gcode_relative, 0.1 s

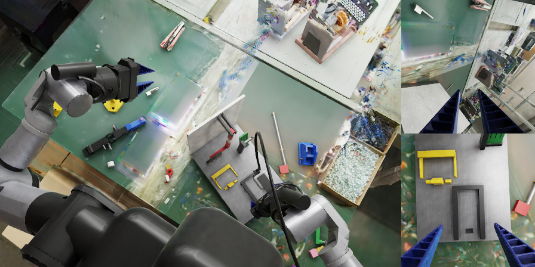R 313 -93 72, 16 37 -91, 93 -38 1, 88. L 403 380 260, 70 -21 -68, 71 29 64, 32. Camera 118 25 1130, 24 15 -96, 53 -85 0

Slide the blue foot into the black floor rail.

T1 G91 G1 X0.0 Y0.0 Z0.0 A0.0 B0.0 C0.0 S88.0
T2 G91 G1 X-5.6 Y-14.1 Z-12.0 A-4.3 B1.0 C3.8 S31.7
